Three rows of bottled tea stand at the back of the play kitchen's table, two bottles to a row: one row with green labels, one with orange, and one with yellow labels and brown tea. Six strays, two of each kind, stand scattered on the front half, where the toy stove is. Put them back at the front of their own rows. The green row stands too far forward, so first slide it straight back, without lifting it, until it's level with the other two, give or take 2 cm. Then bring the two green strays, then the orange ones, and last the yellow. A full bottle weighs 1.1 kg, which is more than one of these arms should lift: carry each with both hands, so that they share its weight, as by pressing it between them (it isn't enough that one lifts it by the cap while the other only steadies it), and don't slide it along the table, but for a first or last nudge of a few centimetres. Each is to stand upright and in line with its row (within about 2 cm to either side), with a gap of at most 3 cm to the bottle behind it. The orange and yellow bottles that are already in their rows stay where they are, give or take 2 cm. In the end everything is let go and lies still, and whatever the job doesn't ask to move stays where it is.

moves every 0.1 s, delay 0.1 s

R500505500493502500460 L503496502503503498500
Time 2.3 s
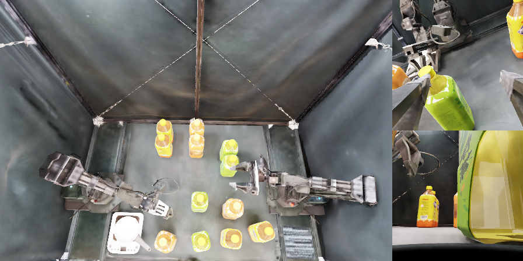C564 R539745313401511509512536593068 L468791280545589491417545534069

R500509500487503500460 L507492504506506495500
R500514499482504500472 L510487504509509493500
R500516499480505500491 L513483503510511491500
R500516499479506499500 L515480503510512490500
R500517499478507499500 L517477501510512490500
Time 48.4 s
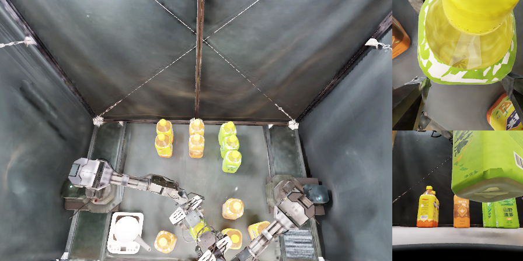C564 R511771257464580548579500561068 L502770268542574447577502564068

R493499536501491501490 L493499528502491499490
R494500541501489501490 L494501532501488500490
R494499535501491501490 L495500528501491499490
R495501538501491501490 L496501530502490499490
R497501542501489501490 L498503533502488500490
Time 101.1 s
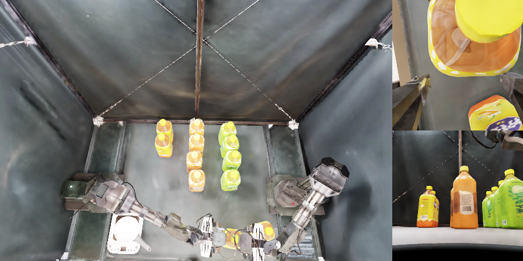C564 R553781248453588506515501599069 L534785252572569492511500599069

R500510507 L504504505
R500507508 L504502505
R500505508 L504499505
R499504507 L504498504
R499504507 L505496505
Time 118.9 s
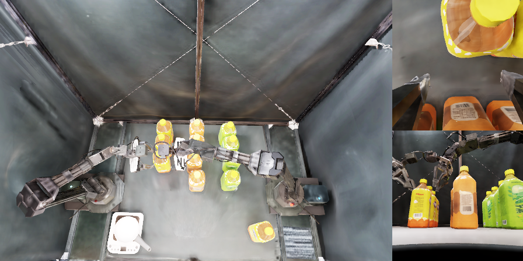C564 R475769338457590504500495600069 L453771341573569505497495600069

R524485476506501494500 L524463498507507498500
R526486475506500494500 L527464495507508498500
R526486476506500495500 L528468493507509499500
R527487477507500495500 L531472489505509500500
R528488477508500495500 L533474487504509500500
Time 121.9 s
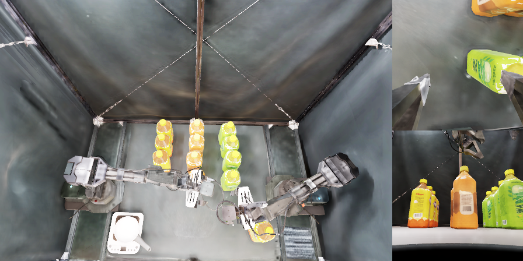C564 R542749284466591523489472596069 L520755295566575490520495598069

R528510479498496499500 L533483471500498492500
R519509485 L523482476500500492500
R519509485499497498500 L523481475500500492500
R522510483498497498500 L528481474499499491500
R528509478497495499500 L533481470499498490500
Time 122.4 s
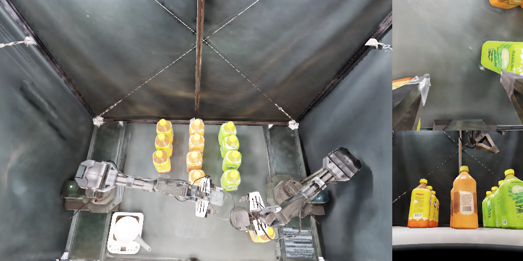C564 R553749276463592514484478596069 L531756286570571492515495599069

R518509485499497499500 L523480475499500491500
R519511485498496498500 L523478475499500490500
R522510483497496498500 L527478473498499489500
R528510477495494499500 L532478469498498488500
R518510484498496499500 L521477474498500490500
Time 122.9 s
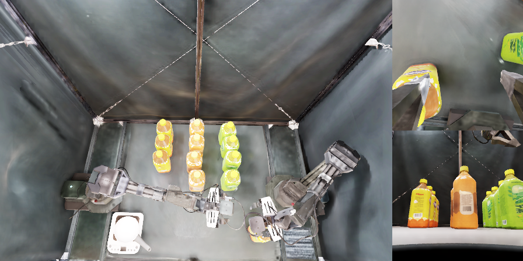C564 R563749269461592505479486597069 L541757278574566494512496599069

R517510486498495498500 L520477475498501489500
R517510486498495498500 L522475477498500488500
R518510484497494498500 L522475477498500488500
R515510485498495498500 L518475477498500489500
R511510489499497498500 L514475480498501491500
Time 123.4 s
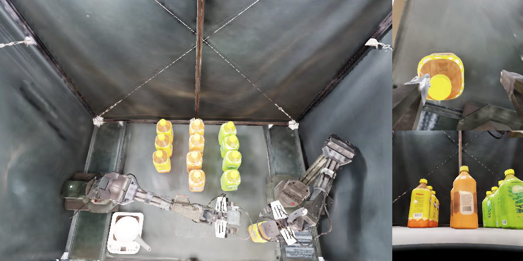C564 R573749263460591491470496595069 L550758269580559494509498600069

R509509490500498498500 L512474484498501491500
R507509491501498498500 L510474486498501492500
R506510492501498498500 L509473488498501492500
R504510493502498498500 L508472487498501492500
R504510493502498498500 L507473487498501492500
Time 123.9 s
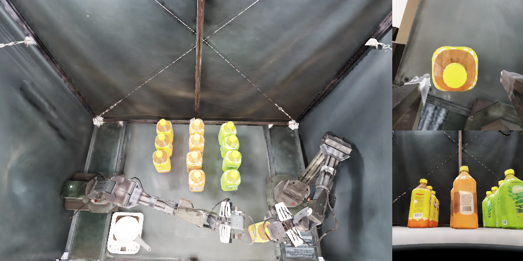C564 R577749260461591485466501594069 L555758265583556493509499600069

R504510493502498498500 L506474486499501492500
R504510493 L505473488499501493500
R502510495503499498500 L504472489499501493500
R499510497504500499500 L502472492499501494500
R498509497504500499500 L501473494499501494500
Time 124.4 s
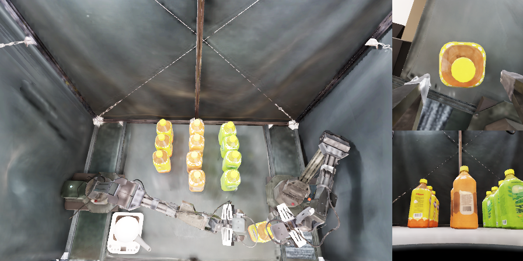C564 R579750259462591483464503593069 L557758263584554493508500600069

R497509497504500499500 L500472493499501494500
R497509497504500499500 L500473493499501495500
R497509498504500498500 L500474493499501495500
R497507498503500499500 L499477494499501496500
R498505499 L499480498500501496500
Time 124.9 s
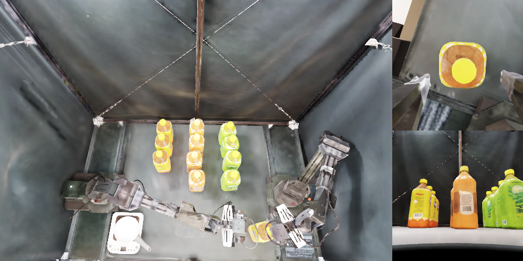C564 R579751258462591484464501593069 L557756262585552493509500600069

R499503500 L499483500499500497500
L499486501
L499493500
L500498500
hold
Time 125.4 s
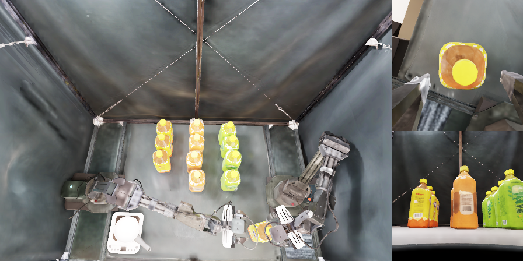C564 R579752258462591485464500593069 L557752261587549492509500600069

hold
hold
R500509500500500500486
R500516500500500500486
R500517500500500500492
R500514499
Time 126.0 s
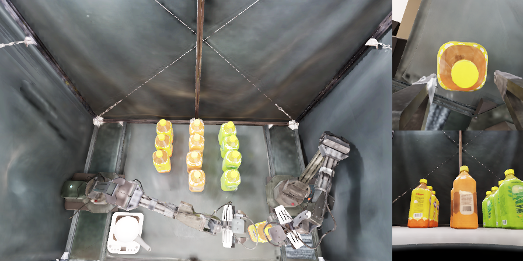C564 R579756258462591485463500593056 L557752261587549492509500600069

R499513499
R500511499
R500509500
R500507500
R500507500
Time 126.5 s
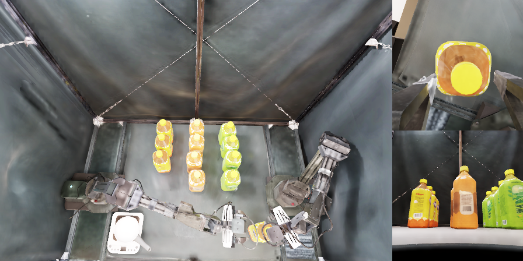C564 R578760258462591485463500593055 L557752261587549492509500600069

R499507500
R500508500
R500505500500501500463
R500502499500501500463
R500500499500501500476
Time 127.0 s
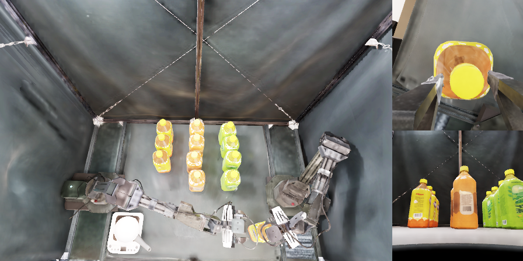C564 R578763258462591486464500593029 L557752261587549492509500600069

R500500499500501500490
R501500499500501500490
R500500499500500500490
hold
hold
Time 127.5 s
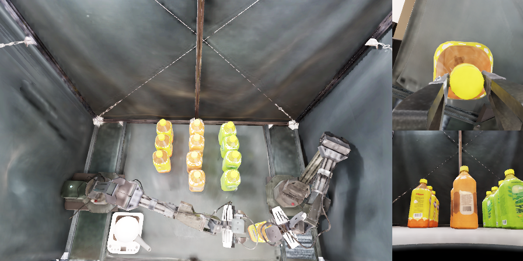C564 R578763258462591486464500593029 L557752261587549492509500600069

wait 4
R501500500500506499490
R500500500500512499490
R501500500500516499490
R501500501500517500490
R502500501500517500490
R502500500500516499490
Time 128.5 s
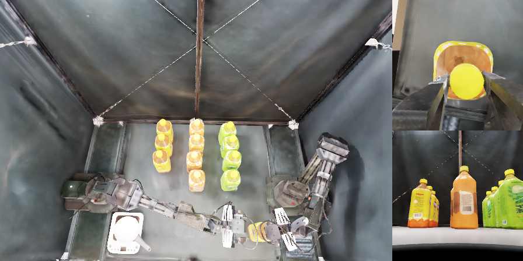C564 R578763258460591495486500599029 L557752261587549492509500600069

R502500500500516499490
R501500500500516499490
R502500501500511500490
R502500500500505500490
hold
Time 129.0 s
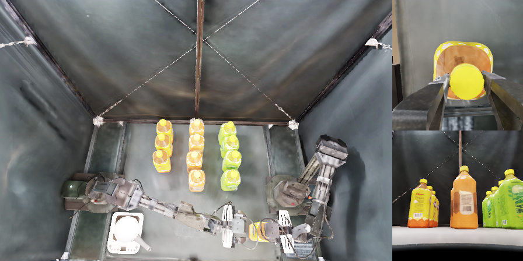C564 R578763258459591502505500600029 L557752261587549492509500600069

hold
hold
R501500501500501499540
R501500500500501499540
R499497500499500500528
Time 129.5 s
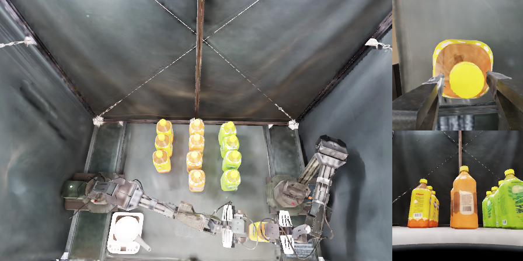C564 R579764258461592503506499600060 L557752261587549492509500600069

R499495500499500501509
R500487500
R501482500
R504475499
R506471498
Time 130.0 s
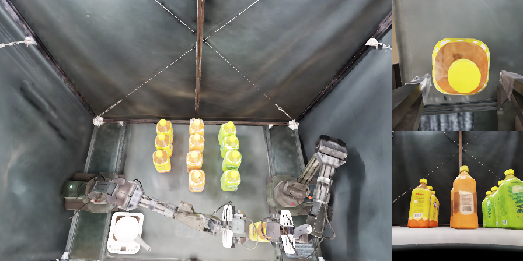C564 R579761259461592504507499600068 L557752261587549492509500600069

R511471497498501504500 L505502499
R514474497497503508500 L510504499
R518487497499503511500 L515510499
R518497497501502512500 L517517499
R516504498503502510500 L516517501
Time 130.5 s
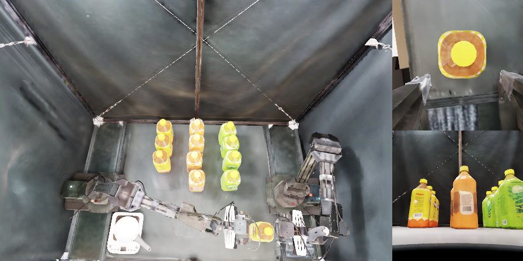C564 R585752257453588503511502599068 L560751260587548491509501600069

R512507501504502508500 L513515503
R508508502504501508500 L511514505
R505508503503500507500 L510513505
R505508503503500506500 L508513505
R504507503502500506500 L508512505
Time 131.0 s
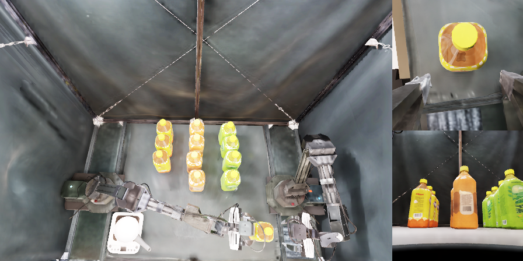C564 R591754256443582507514502599068 L564753259587548491510501600069

R504507502503500506500 L508512504
R504507502503500506500 L508512505
R502505503503500505500 L506511504
R500503503502499503500 L504510505
R499501503 L503509504
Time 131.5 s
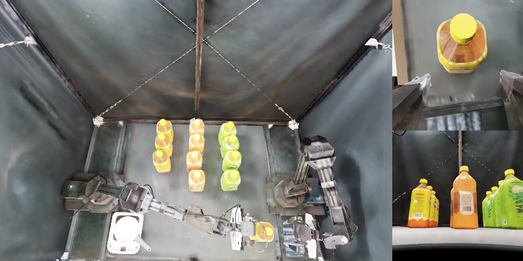C564 R593756256438578508514501599068 L566754259587548491510501600069

R498501503 L502509505
R499501502 L502509505
R498501503 L502509505
R499501502 L502508505
L501507503
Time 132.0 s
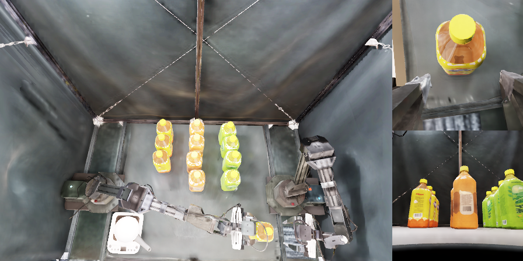C564 R593756257437577509514500599068 L566756260587549492509501600069

L500502500
L500501499
hold
hold
hold
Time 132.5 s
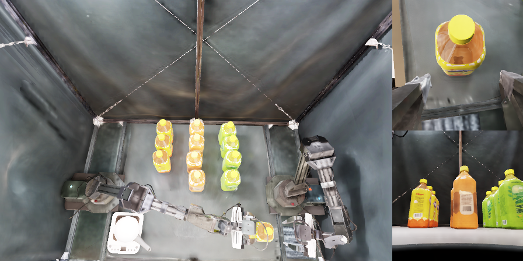C564 R592756257437577509514500599068 L567757260586550492509501600069

hold
R497514501 L501514500
R496528501 L502530501
R496525499 L501531501500499501500
R495527500 L502537501
R493530500 L503540501
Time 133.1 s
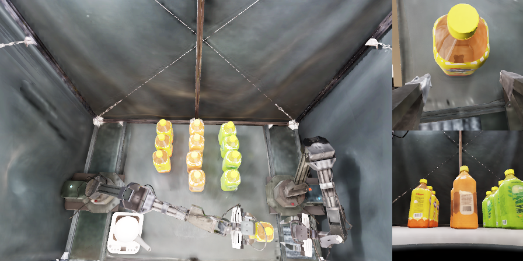C564 R592764257437577508513500599068 L568763260587548493508500600069

R494528500 L502539500
R494530500 L502539500
R494533501 L503542500
R496526501 L502534500
R496522501 L500530500
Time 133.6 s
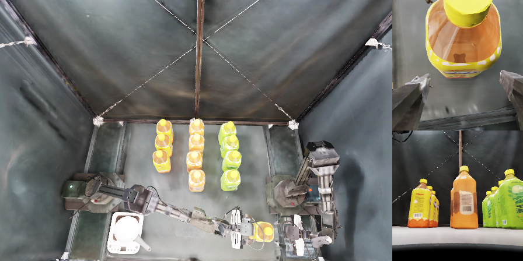C564 R590776257437577508513500599068 L570777260587548493508500600069

R496523501 L500528501
R497519501 L500525501
R497512501 L500518502
R498506502 L499510502
R497503502 L500507502
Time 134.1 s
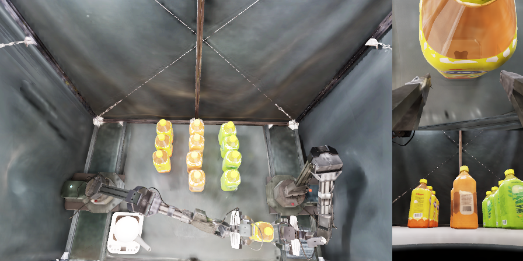C564 R589784257437577508512500599068 L570785260587549493509499600069

R498502502 L500504502
R497501502 L500503502
R497500501 L502498502
R496499502 L503497501
R495497502 L504495501
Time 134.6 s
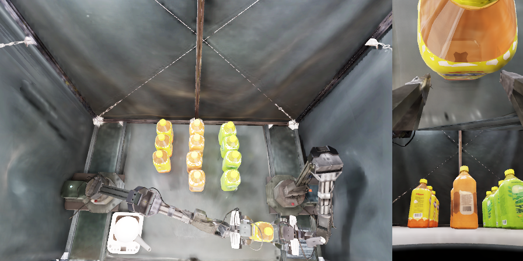C564 R588784257437577508513500599068 L570786259587549493508500600069

R495494501 L504492500
R494493501 L505491501
R494491500 L505490500
R495490499 L505490502
R494488499 L505488501
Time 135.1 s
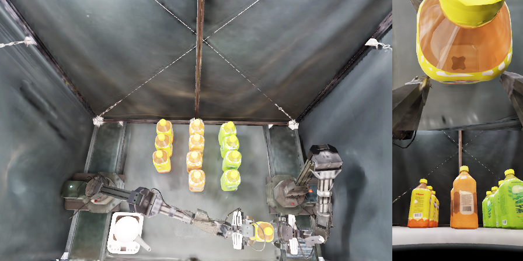C564 R587782258437577508512499599068 L572784259586550493508500600069

R494489499 L504490500
R493490500 L505488501
R493491499 L504488501
R492491499 L504488500
R492492499 L504489500
